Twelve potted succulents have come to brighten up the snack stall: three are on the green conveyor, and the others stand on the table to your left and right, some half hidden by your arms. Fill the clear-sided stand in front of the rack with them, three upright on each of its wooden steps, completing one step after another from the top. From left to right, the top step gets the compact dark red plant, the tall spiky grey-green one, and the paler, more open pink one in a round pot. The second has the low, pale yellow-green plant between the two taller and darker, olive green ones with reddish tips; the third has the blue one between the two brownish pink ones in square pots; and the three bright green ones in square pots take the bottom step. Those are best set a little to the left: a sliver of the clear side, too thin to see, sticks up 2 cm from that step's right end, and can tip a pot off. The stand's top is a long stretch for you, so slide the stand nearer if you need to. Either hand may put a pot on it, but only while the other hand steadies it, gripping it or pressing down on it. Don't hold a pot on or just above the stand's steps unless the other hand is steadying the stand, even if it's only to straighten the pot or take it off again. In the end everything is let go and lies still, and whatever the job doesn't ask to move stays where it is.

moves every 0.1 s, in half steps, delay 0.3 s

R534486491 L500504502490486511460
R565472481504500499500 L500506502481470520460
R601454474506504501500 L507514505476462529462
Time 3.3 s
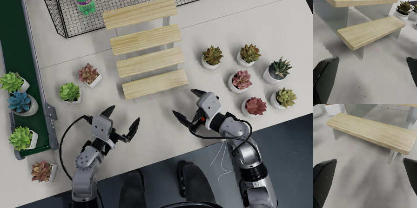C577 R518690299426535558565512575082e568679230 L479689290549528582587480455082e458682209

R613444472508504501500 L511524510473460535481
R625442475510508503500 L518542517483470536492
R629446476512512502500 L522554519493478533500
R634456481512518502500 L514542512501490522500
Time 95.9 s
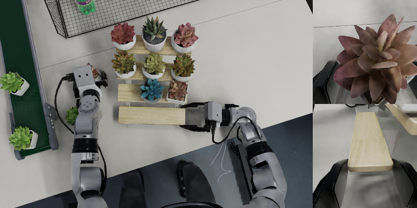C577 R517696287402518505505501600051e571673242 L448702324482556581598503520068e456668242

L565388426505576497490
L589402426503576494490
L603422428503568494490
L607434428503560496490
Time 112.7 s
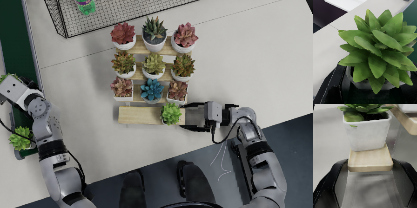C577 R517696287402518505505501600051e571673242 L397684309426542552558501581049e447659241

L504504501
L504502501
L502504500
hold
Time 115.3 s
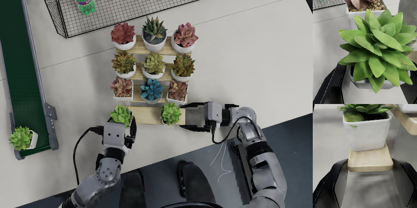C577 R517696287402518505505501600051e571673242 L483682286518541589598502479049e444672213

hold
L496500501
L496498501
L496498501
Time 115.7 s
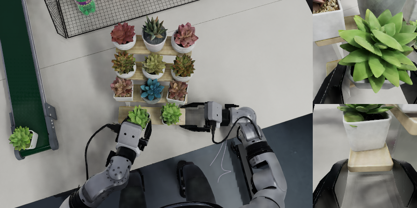C577 R517696287402518505505501600051e571673242 L490683285527542587595502470049e445673216

L496498501
L496498501
hold
hold
hold
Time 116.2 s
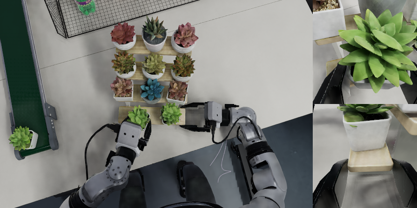C577 R517696287402518505505501600051e571673242 L490683285526542587595502470049e445673216

hold
L511510510
L522518517
L529530522
L527536520
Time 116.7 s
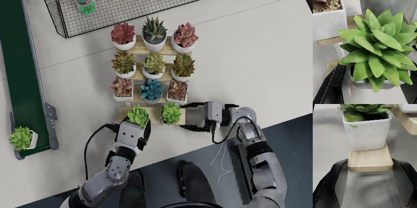C577 R517696287402518505505501600051e571673242 L489683286526542587596502471049e446674217

L520534513
L515528508
L510514503502502502514
L506506501500502500507
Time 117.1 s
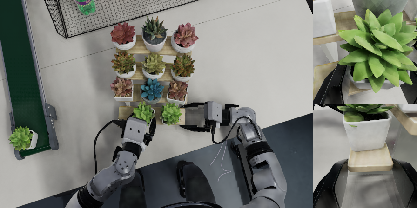C577 R517696287402518505505501600051e571673242 L493688289525542587596502471049e449676219

L506502499500502500505
L507502497
L504502499
L505502497
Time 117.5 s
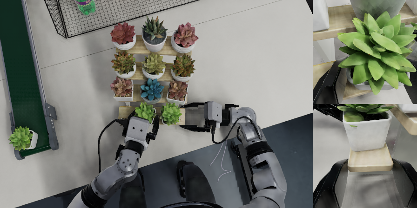C577 R517696287402518505505501600051e571673242 L494690290525542587596503471057e450677219

L504502499
L494500471
L486500443
L470492429502502500526
L463482434506502499526
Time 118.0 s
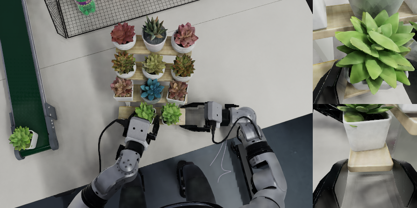C577 R517696287402518505505501600051e571673242 L494691289526542587596502471056e450676217

L428470441508508497515
L403460446511514495500
L379446455515512496500
L378434465519506493500
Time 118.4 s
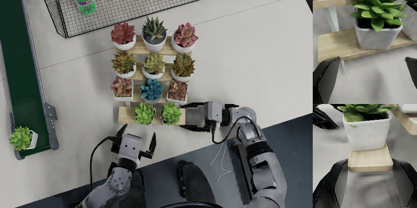C577 R517696287402518505505501600051e571673242 L487692275528545585595502468081e443667203

L369430467521492495500
L366430465520482499500e526422433
L364436461516472502500e537442437
L361442454514468504500
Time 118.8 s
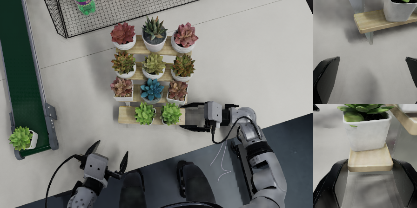C577 R517696287402518505505501600051e571673242 L468688264532544584594500465081e438649187

L356448459512468504500
L352454463508470503500
L348460476504476503500
L345464484502478502500
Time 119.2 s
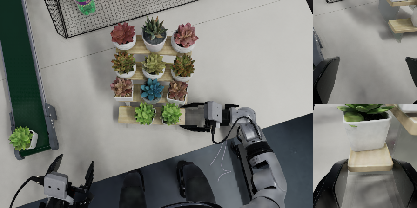C577 R517696287402518505505501600051e571673242 L446680256518537591598501480081e443639177

L363470495502484502500
L381476499502488500500
L424486497500492500500
L455494492498492500500
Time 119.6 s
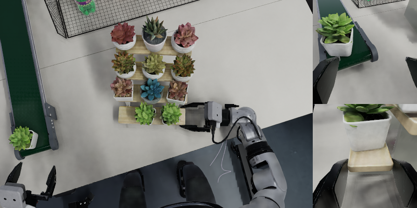C577 R517696287402518505505501600051e571673242 L423674253508535593600501491081e443638177

L481498489498494500500
L487496494
L487496494
L487496494
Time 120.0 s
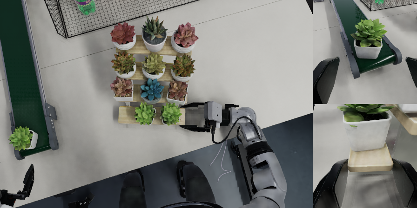C577 R517696287402518505505501600051e571673242 L412672253506534594600501493081e440639182

L490496497
L494496499
L498496502
hold
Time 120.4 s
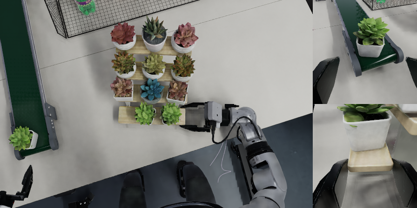C577 R517696287402518505505501600051e571673242 L411672253505534594600501494081e440639182

hold
hold
hold
L504518529500504500500
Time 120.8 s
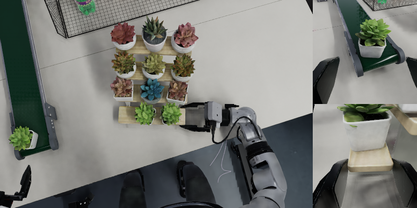C577 R517696287402518505505501600051e571673242 L410671253504534594600501495081e439639182

L508538558498508500500
L511556578496508499500
L510568574492504501500
L508564560492502501500
L506558543490500501500
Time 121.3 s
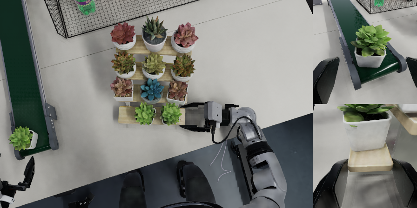C577 R517696287402518505505501600051e571673242 L412673260508532594600501491081e437642186

L503542519490500501460
L503526505494500501460
L502514498496502499460
L502504502500502500460
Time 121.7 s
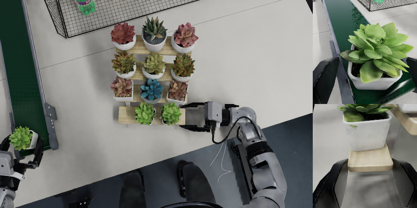C577 R517696287402518505505501600051e571673242 L413682272509534594599501490068e434648195

L502504500498502500460
L502504500498500502460
L504504501
hold
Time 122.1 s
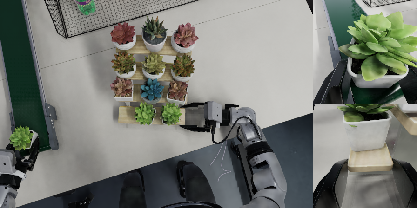C577 R517696287402518505505501600051e571673242 L413683272509535593599501490049e434649196

hold
hold
hold
hold
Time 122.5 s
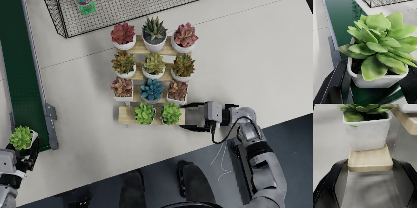C577 R517696287402518505505501600051e571673242 L413683272509535593600502490049e434649196

hold
L508482503500502498490
L517462506
L545450523502508498490
L571440542508510499490
L600446561512514500490
L619460561512516500490
